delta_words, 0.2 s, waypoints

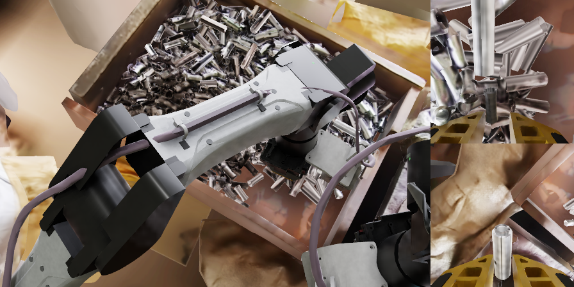R 191 582 69, -6 100 3, -18 -4 98, 14. L 122 685 250, 10 99 -1, -48 4 -88, 19. Camera 702, 0 93 37, 100 0 0

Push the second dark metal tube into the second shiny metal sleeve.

R up 1 tipaway 0 close 14 L right 1 down 2 away 2 cw 1 close 19
